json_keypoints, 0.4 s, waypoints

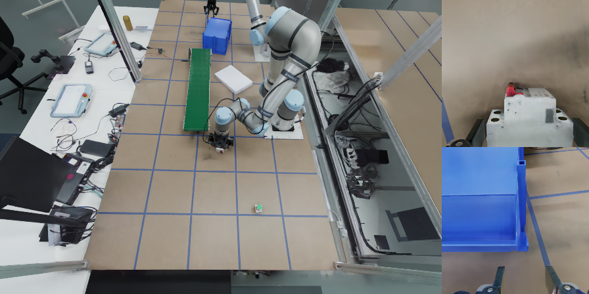R 511 -704 87, 7 76 -65, 99 -11 -3, 44. L 401 563 19, 0 0 -100, 98 -19 0, 88. Camera 437 1127 1035, -3 -48 -88, -100 -1 4
{"right": {"points": [502.5, -795.0, 164.7, 478.8, -700.5, 87.6, 542.7, -707.9, 85.7]}, "left": {"points": [400.7, 563.7, 139.0, 454.2, 552.9, 19.2, 347.8, 573.6, 18.9]}}

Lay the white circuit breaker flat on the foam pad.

{"right": {"points": [502.5, -795.2, 164.6, 478.9, -700.7, 87.5, 542.5, -708.1, 85.6]}, "left": {"points": [400.9, 563.9, 136.5, 434.1, 557.2, 16.6, 368.5, 570.0, 16.3]}}
